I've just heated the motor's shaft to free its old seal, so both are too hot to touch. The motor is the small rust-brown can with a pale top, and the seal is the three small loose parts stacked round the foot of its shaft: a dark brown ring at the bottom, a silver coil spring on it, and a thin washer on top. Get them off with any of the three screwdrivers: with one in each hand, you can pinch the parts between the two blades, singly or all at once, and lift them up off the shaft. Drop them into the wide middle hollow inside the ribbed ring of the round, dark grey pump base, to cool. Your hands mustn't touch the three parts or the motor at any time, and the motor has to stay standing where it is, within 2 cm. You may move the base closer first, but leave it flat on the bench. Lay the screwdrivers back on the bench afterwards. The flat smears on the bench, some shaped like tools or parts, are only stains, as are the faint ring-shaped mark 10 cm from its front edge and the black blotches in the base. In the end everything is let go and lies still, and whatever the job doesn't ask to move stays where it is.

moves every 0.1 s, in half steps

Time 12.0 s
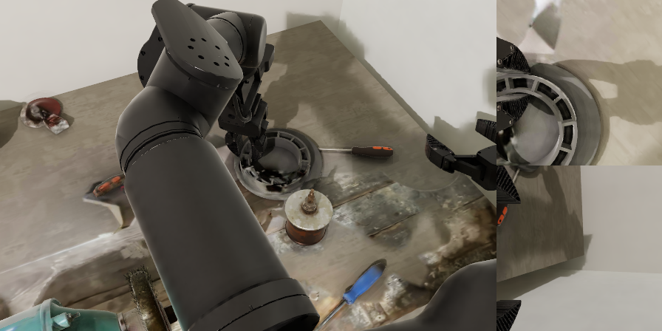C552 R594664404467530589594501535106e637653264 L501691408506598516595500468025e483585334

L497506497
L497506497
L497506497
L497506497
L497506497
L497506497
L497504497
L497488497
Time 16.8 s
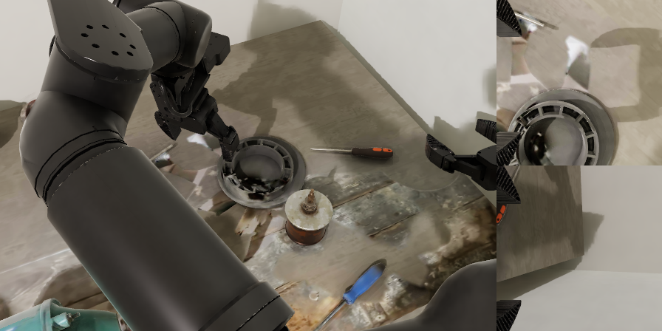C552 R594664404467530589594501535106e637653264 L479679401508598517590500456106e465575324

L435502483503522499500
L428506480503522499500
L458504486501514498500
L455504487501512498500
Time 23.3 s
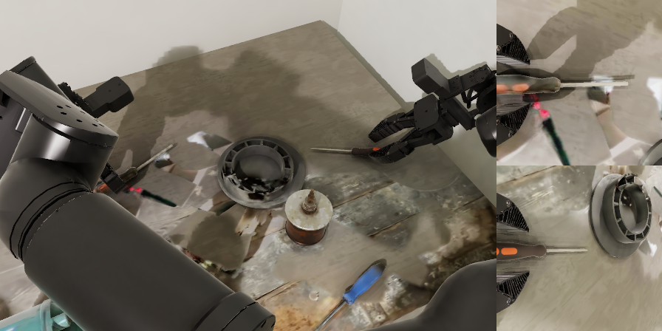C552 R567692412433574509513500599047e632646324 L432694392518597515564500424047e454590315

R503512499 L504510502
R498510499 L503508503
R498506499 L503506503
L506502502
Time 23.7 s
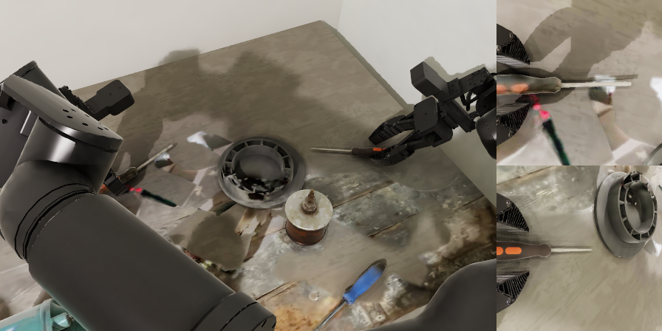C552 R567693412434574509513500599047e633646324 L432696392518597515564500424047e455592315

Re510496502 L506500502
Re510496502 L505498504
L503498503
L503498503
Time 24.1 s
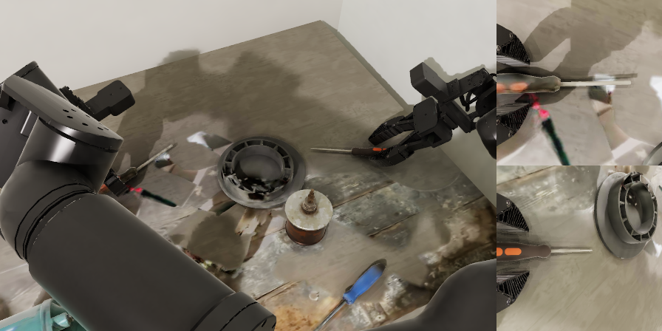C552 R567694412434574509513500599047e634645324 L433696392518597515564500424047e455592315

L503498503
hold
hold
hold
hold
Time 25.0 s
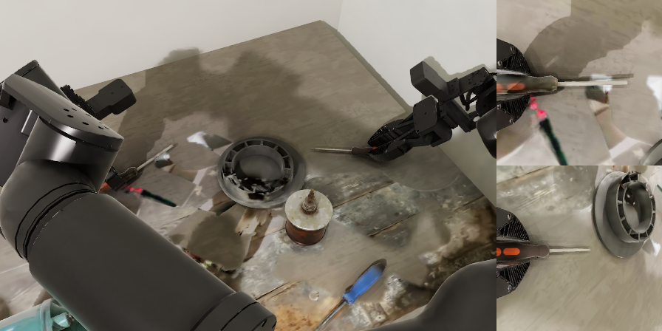C552 R567693412433574509514500599023e634645325 L433695393518597515564500423023e455592315

R501502498498500499478 L496502498500500500478
R501502498498500499478 L498502499500500500478
R500502500500500500478 L498500499500500500478
hold
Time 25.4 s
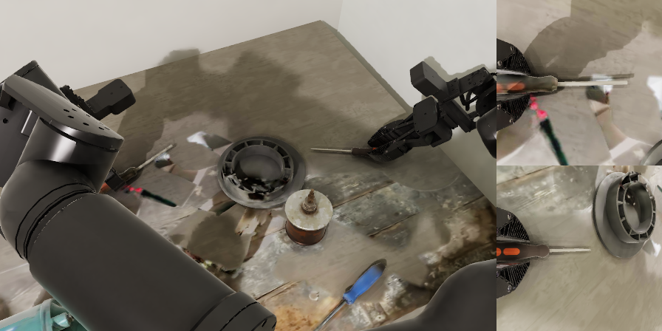C552 R567693412433574509513500599023e634645325 L433695393518597515564500423023e455591315

hold
R502476494 L503472497500504500490
R502450490 L508442492500508500490
R504430469501496503490 L533418484500518500490
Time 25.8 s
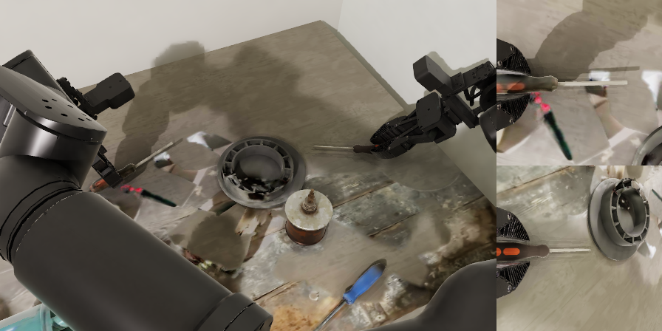C552 R567689410434574508513501599023e635645324 L434691392519597514562500421023e453587314

R508426447503496503490 L558414471499528502490
R511448439503496503490 L568438468502530501490
R509470439503496503490 L564462467502528501490
R511480439501496503490 L562478461500526500490
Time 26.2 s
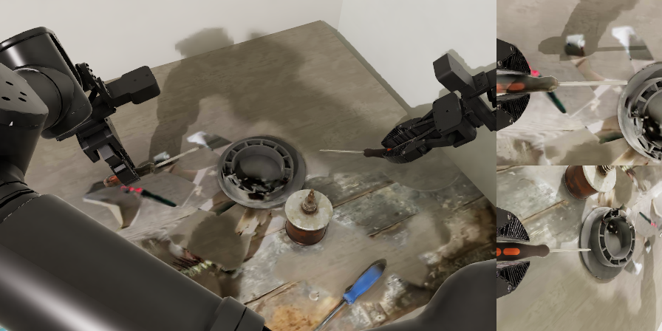C552 R569678399432573507511500599023e641648317 L445679385519598510545500411023e447572305

R510484437500496504490e535506459 L563482464500524500490
R509488439500496504490e537506455 L563486464500524500490
R512494438 L564490462500526500490
R507494459 L540494478500516500490e492494483
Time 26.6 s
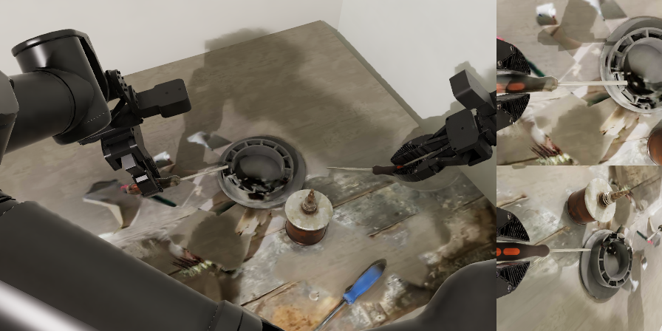C552 R570676385430571505508501600023e647649307 L459676376520598506527500404023e445567300

R507494457501496503490 L540494478500514500490e492496483
R509492447 L555492469500520500490
R510492437501496503490 L569490462500526500490
R505494459 L541492476500516500490
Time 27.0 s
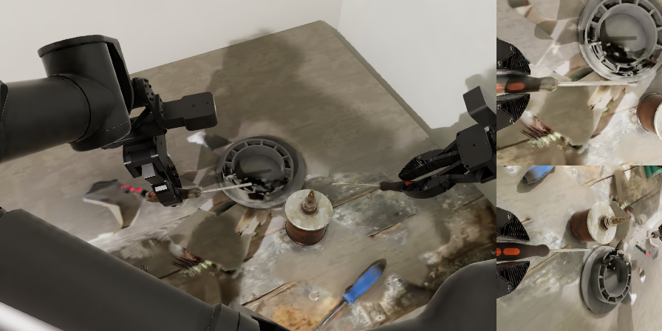C552 R572675375429570504506500600023e650650299 L469675370520598503514500401023e444565298

R501494457499496502490 L540494478500516500490
R499492452500496504490 L547494477502518501490
R499494452 L551494476500518500490
R500494461501498503490e518494469 L541496481500516500490
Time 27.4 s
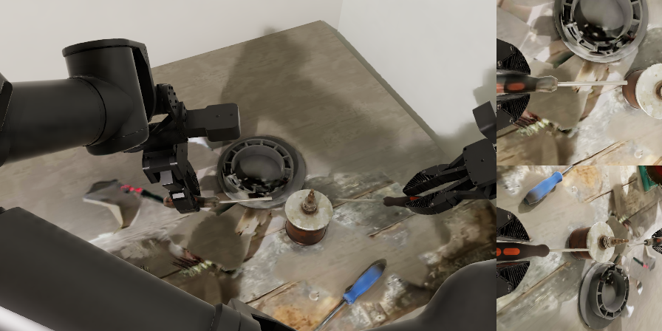C552 R572674366427569503504500600023e652650292 L477674366520598500502500400023e444563298

R499494478e515494485 L524498489500508500490
R491498490 L521498496
R483498495 L524498499
R480498496 L526498500
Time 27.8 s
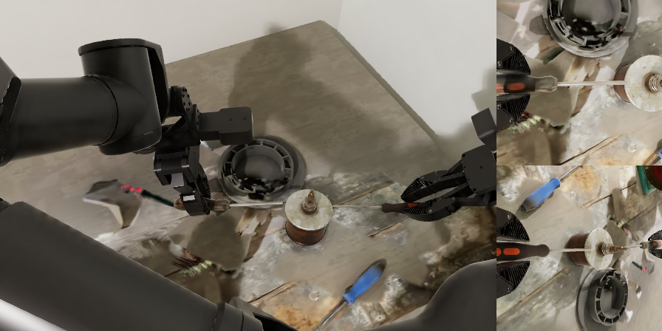C552 R570675364427569502504500600023e653650290 L482674365520598500500500400023e445562299

R484496497 L520500498
R486496498 L516500498
R487496499 L516500498
R487496499 L515500500
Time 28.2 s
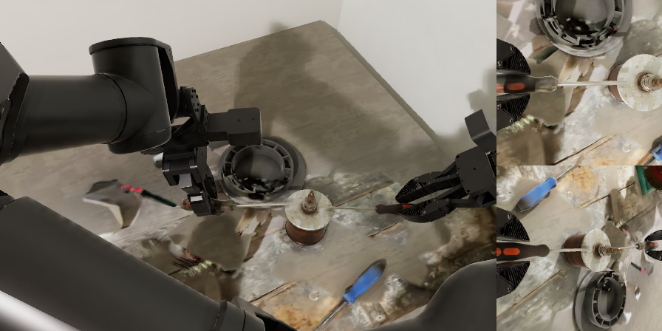C552 R568675363427569502504500600023e652650291 L484674365520598500500500400023e446562300

R487494499 L516500498
R487494499 L514500497
R491496501 L512500498
R496496500 L506500501
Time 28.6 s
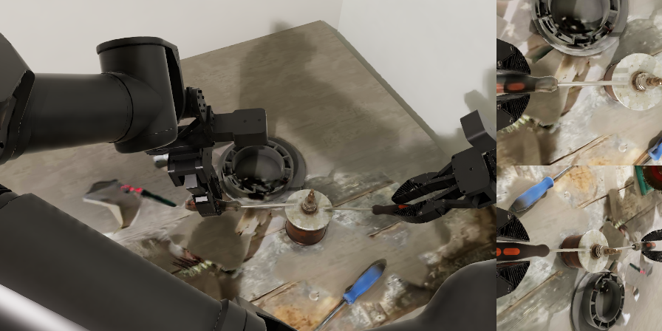C552 R566675363427569502504500600023e651651291 L486675364520598500500500400023e446562300

R497496501 L504500500
R497496501
R497496501
R497496501
R497496501
hold
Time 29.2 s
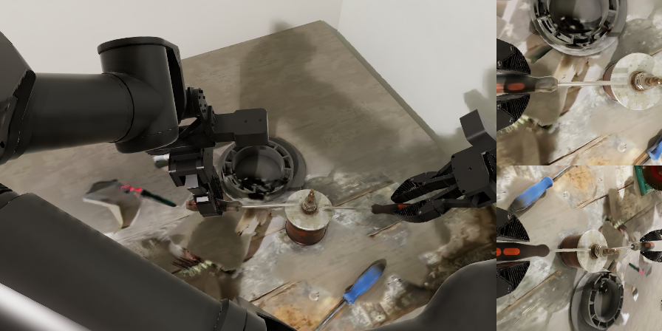C552 R566674363427569502503500600023e651651292 L487675364520598500500500400023e447562301

hold
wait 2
R497500501 L506502501
R494502504 L510506502
R494502504 L510506502
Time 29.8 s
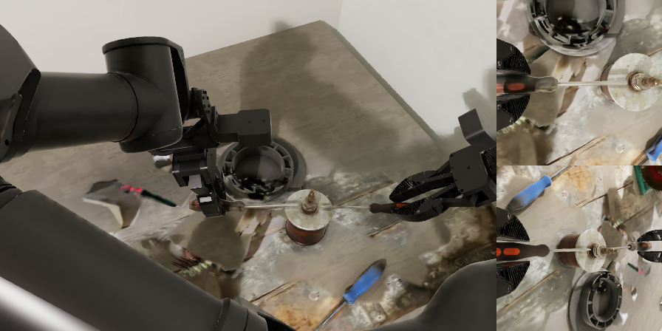C552 R565674363427568503503500600023e651651292 L488675365520598500500500400023e447562302

R494502504 L508506501
R496502505 L507506503
R497506503 L506506501
R497508501 L504504502
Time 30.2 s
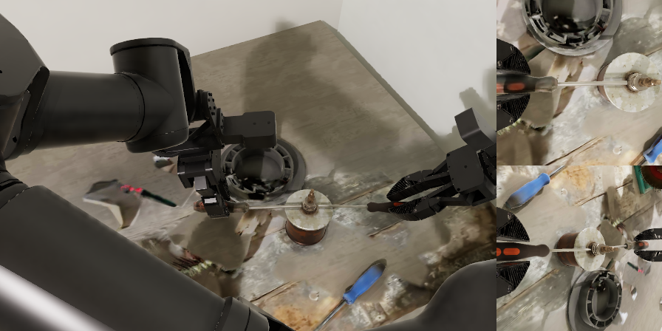C552 R564675364427568503503500600023e650651293 L490676365520598500500500400023e448562303

R496506498 L502504501
R498506499
R498506499
R500504500
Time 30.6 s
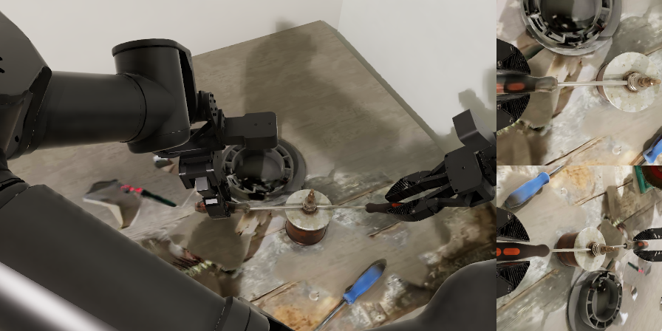C552 R563675364427568503503500600023e650651293 L490677365520598500500500400023e448562303

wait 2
L499502502
R498504499 L502504501
R496502498 L504502502
R496502500 L504502500
hold
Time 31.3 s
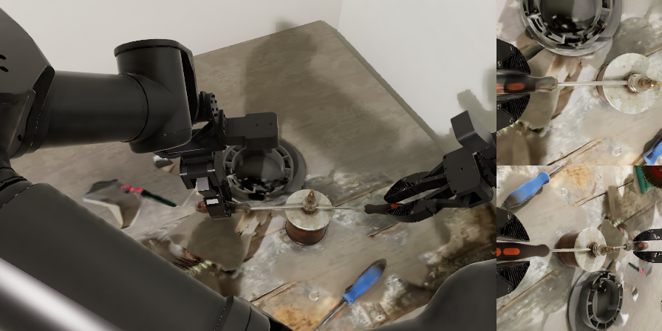C552 R563676364427569502503500600023e650651293 L490677365520598500500500400023e448563304

hold
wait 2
R498496499 L503498499
R499492497 L503494499
R499484497 L503488499
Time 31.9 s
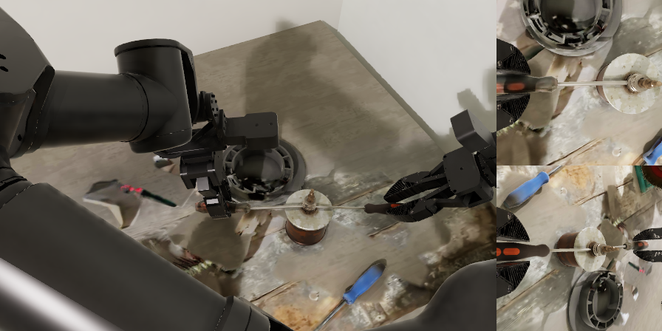C552 R563675364427569503504500600023e650651293 L490677365520598500500500400023e448562304

R499478497 L503482499
R498478499 L503480499
R498480499 L503480499
R498484499 L503484497
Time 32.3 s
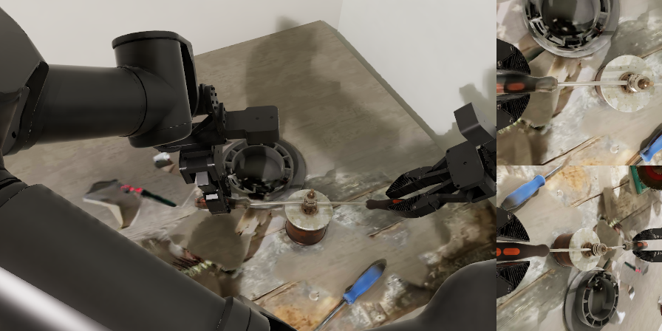C552 R563672364427569503504500600023e650651295 L490673365520598500500500400023e448561303

R498486499 L503488497
R499492497 L503494497
R499496497 L503496497
R499498497 L503498497
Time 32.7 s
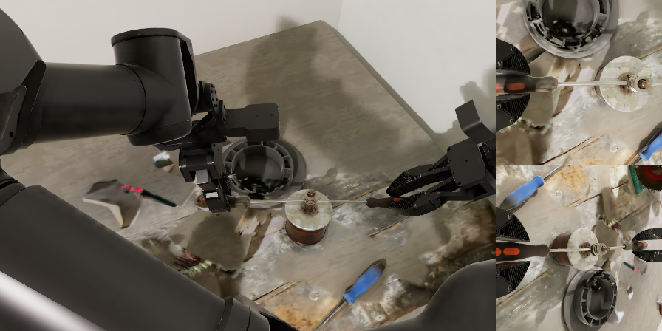C552 R563671364427569503504500600023e650651296 L490672365520598500500500400023e448560302

L503498497
L503498497
L503498497
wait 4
R498496499 L501496498
R500492500 L501490498
R500484500 L501484498
R499480502 L501480498
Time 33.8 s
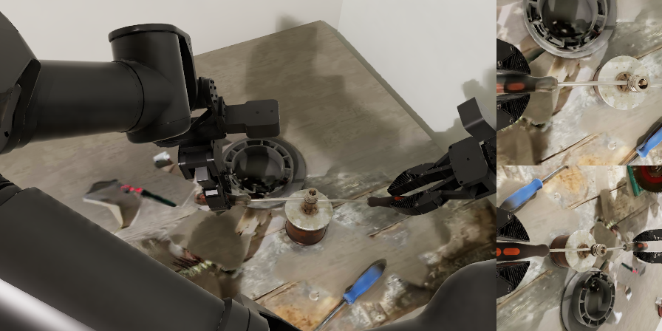C552 R563669363427569502503500600023e650651296 L491670365520598500500500400023e448559301

R499478502 L500478500
R499476502 L500480500
R499482502 L500484500
R501486503 L500488500
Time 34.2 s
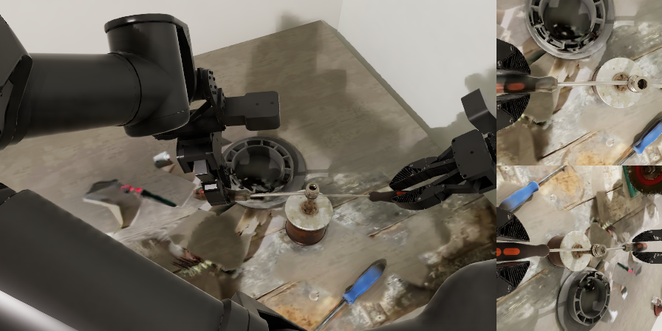C552 R563665363427568502503500600023e650650299 L490667365520598500500500400023e447558300

R501494503 L500494500
R501498503e508494508 L500498500
Re508494508
hold
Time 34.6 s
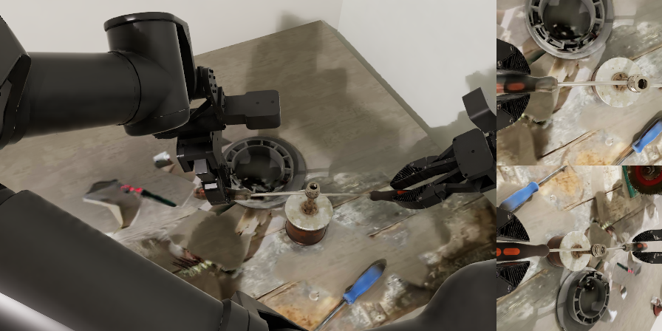C552 R563664363427569502503500600023e651650299 L491666365520598500500500400023e447557299

hold
hold
R499492502 L500492500
R499486502 L500486500
R499480502 L502482501
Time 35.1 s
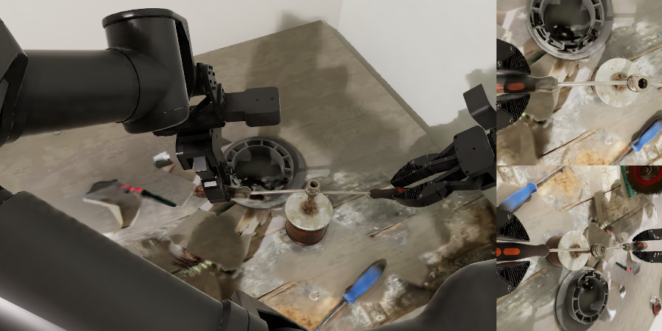C552 R563662363427569502504500600023e651649301 L490664365520598500500500400023e447557299

R499480502 L502480501
R497486507 L498486506
R493492512 L495494511
R486496522e497492532 L489498521
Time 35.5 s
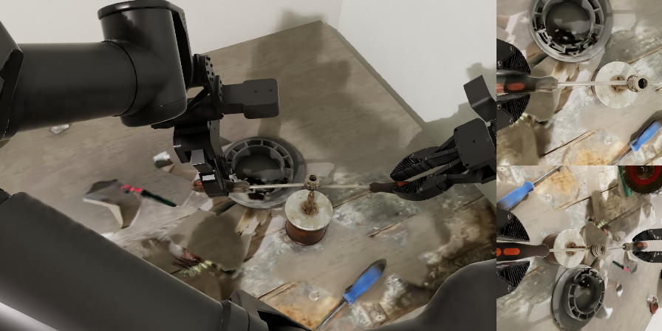C552 R562660365427569503503500600023e651649304 L490662366520598500500500400023e447556298

R479498528e492492538 L483500530
R480504531 L483506530
R482510527 L484512526
R487510516 L489510515
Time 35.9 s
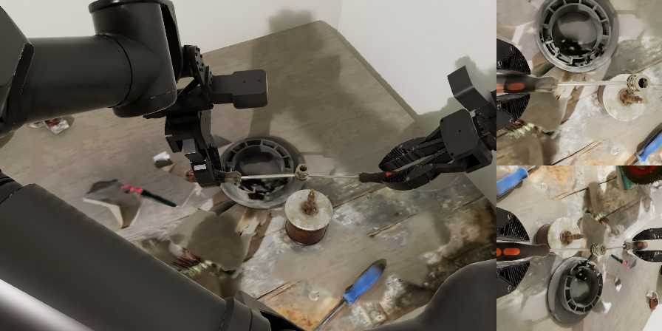C552 R558661371427569503504500600023e649648310 L486663372520598500500500400023e449558301

R488510512 L493510512
R489510510 L493512512
R492510509 L494512513
R492508508 L496510509
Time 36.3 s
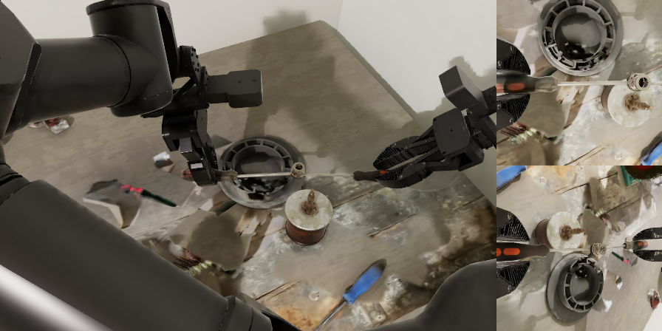C552 R557663373427569503504500600023e647648311 L484665374520598500500500400023e449559303

R493506506 L496508509
R494504504 L498506506
R494504504 L498506506
R494506504 L497506507
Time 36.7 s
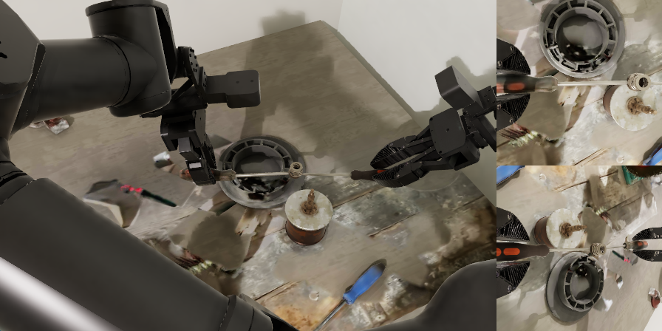C552 R556664374427569503504500600023e646648311 L484666375520598500500500400023e449560304

R493506506 L497506507
R494504504 L498506506
R496502500 L498504504
R496500498
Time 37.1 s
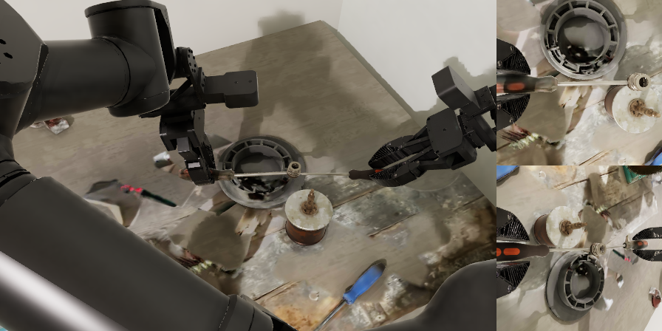C552 R556665375428569503504500600023e646648311 L483667376520598500500500400023e450560305

hold
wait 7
R496504505 L498504504
R494508508 L496508509
R488516517 L491516516
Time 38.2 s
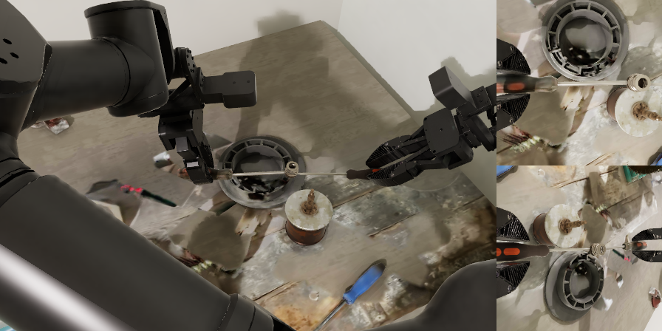C552 R554666376427569503503500600023e645648312 L482668377520598500500500400023e450561306

R484522522 L487520520
R483524523 L486522522
R484520522 L487522520
R490514513 L492514514
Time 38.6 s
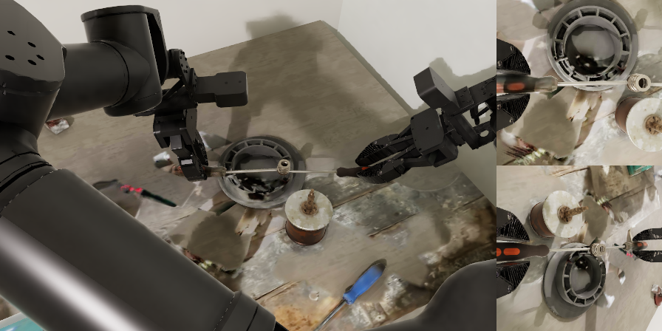C552 R551670381427569503503500600023e642649314 L479672382520598500500500400023e452565309

R493510512 L493512510
R493510512 L495510511
R492510509 L493510510
R494508508 L496510509
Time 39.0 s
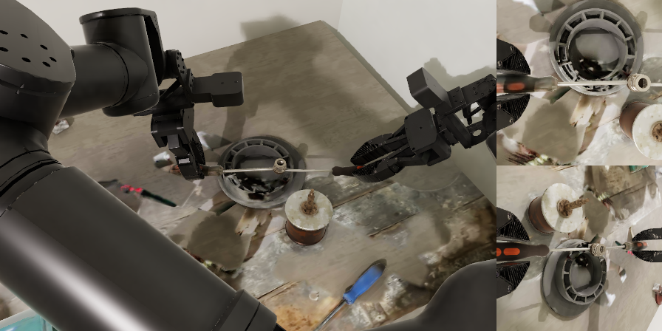C552 R550672383427569503503500600023e640649315 L478674384520598500500500400023e452567311

R494508508 L497508507
R496504505 L498504504
R497504503 L498504504
R498506506 L498506506
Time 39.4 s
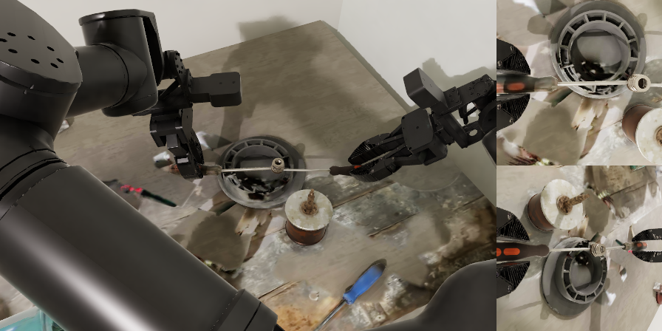C552 R549673384427569503503500600023e640649315 L477675385520598500500500400023e453568312

R495506507 L498506506
R496504505 L498504504
hold
hold
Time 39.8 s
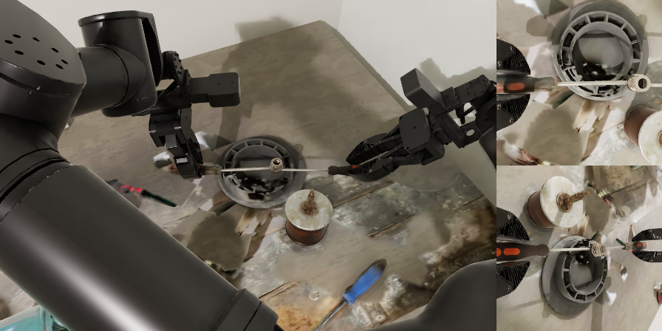C552 R549674384427569502503500600023e639649316 L476676386520598500500500400023e453569313

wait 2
R498504506 L498504504
R493508510 L496508509
R490516518 L491516516
R485522524 L487522520
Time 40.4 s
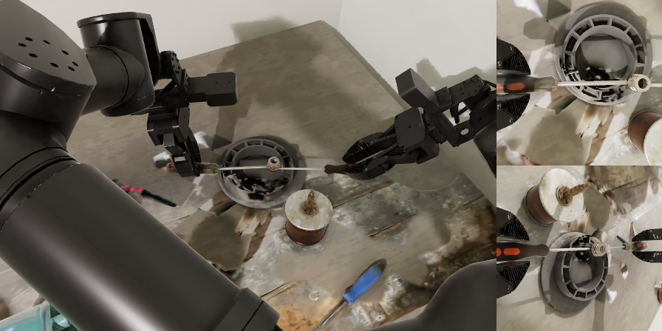C552 R547676387427569503503500600023e637649317 L475678388520598500500500400023e454571314

R483524523 L484524522
R484520522 L487522520
R489512515 L492516514
R493510512e502492516 L493514510
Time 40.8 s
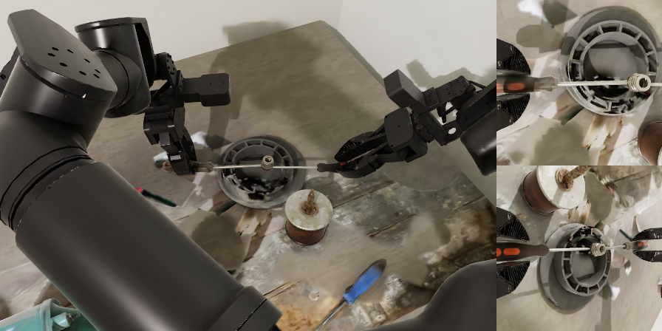C552 R544680391427569503504500600023e634648319 L472682392520598500500500400023e457576318

R491510511e504490517 L493512510
R495510511 L496512509
R496508509 L497508507
R496506509 L497508507
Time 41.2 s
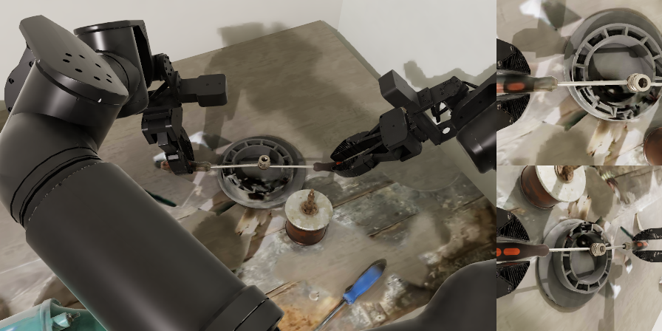C552 R543682393427569503503500600023e634647321 L471684394520598500500500400023e458578319

R498502506 L498504506
R496504505 L498504504
R495506507 L496506505
R495506507e503492512 L498508506
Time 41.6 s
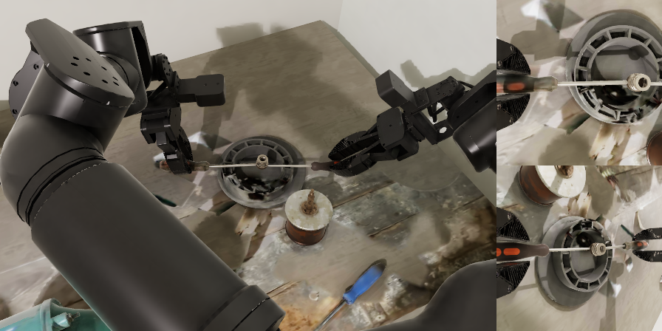C552 R542683394427568503503500600023e634647322 L470685395520598500500500400023e459580320

R498504506e508492512 L498506504
L504502502
hold
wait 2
R508500501 L496500500
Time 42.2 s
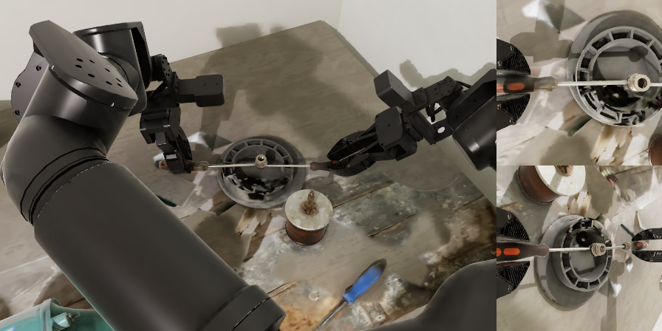C552 R542683394427568502503500600023e635646323 L470685395520598500500500400023e459581320

R513500501 L491500501
R515500500 L487500501
R516502503 L485500500
R516502503 L482500501
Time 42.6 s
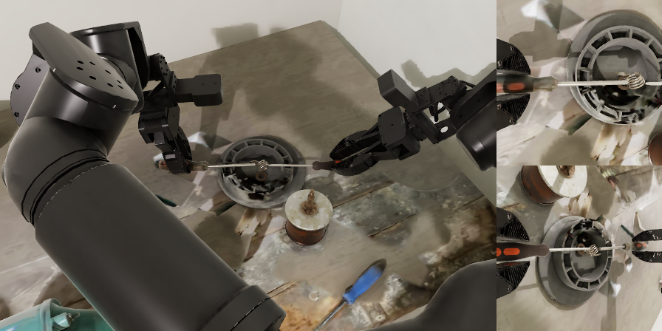C552 R543683394427568502503500600023e636646323 L470685395521598500499500400023e459581320

R517504501 L478502499
R519504502 L476502501
R517504501 L480502500
R512502503 L485500500
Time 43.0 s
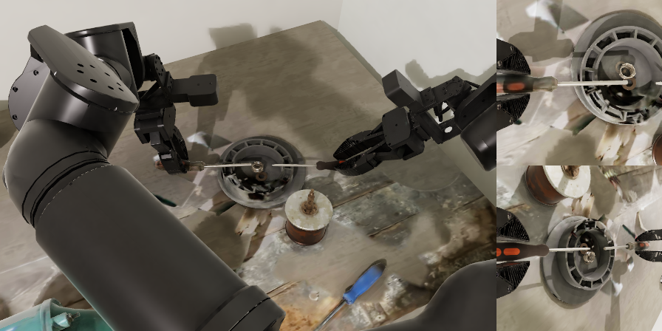C552 R545683394427568502503500600023e637646323 L468685395521598500499500400023e459582320

R508502501 L487500499
R508502501 L489500500
R508502501 L489500500
R508502501 L489500500
R504502502 L491500501
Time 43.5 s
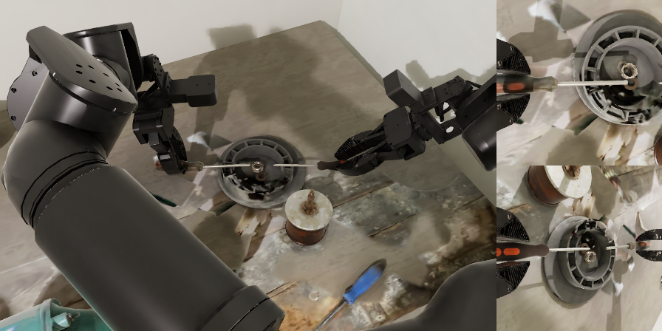C552 R546683394427568502503500600023e637646322 L467685395521598500499500400023e459582320

L493500501
L496500500
hold
hold
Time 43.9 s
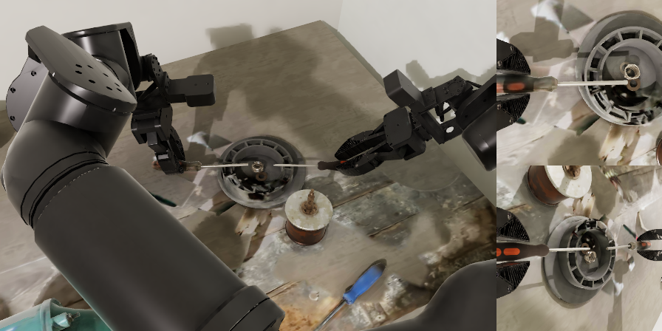C552 R546683394427568502503500600023e637646322 L466685395520598500500500400023e459582320

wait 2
R509502530499506497490 L490500474500510500490
R516502559500514496490 L478500449500518500490
R518494575500518496490 L472500438499518497490
R509494545501510498490 L487498464499510497490
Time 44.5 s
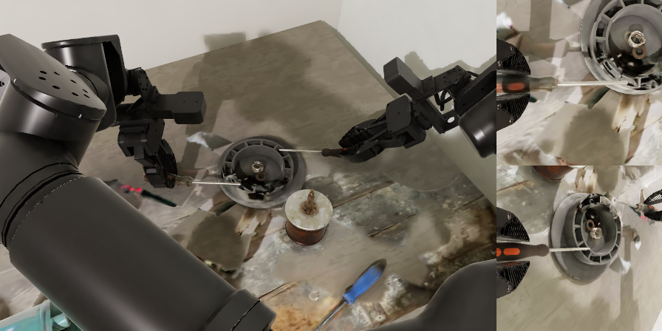C552 R549684404430571507511501599023e635644326 L462686387520598498490500401023e454580315

R510496548501510498490 L486502466500510500490
R512500558499514497490 L486506457501516498490
R514496565502516496490 L480508450499514497490
R510494548502510496490 L486506466500510500490
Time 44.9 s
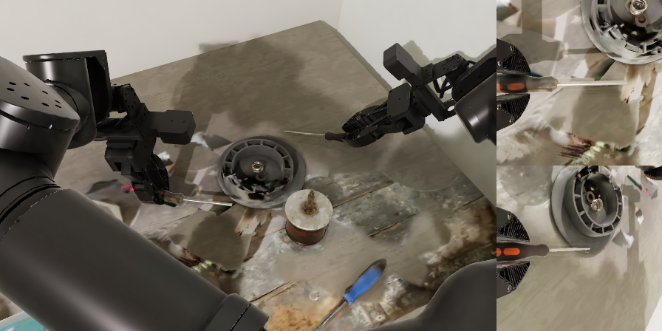C552 R552684415432572514521500598023e632641331 L459687378521598496480500402023e450579310

R503510528501506498490 L494514484
R500522515 L501522494
R499528506e504494506 L500526496
R500522504e506494507 L499522497
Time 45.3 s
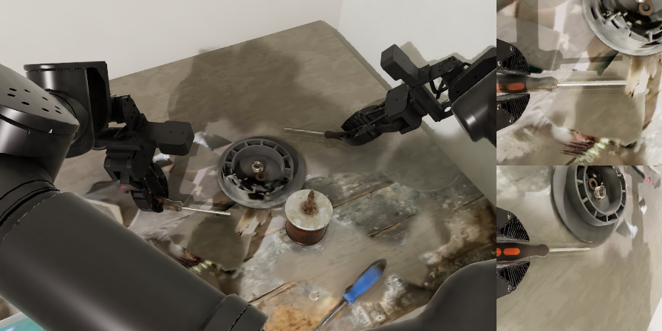C552 R552688418433572516523500597023e631640332 L458691376521598496479500402023e449580310

R502518505 L499518497
R498512504500502500490 L501514498
R497506501 L502508501
R496506498 L501508503
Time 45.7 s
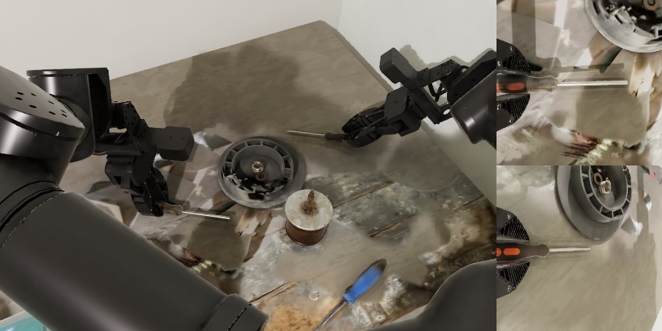C552 R553690419434573517524500597023e631640333 L458693376520598495479500402023e450582310

R496510500 L501508503
R496512498e507494505 L502510501
R496510498e508494506 L502510501
R500508500 L502508501
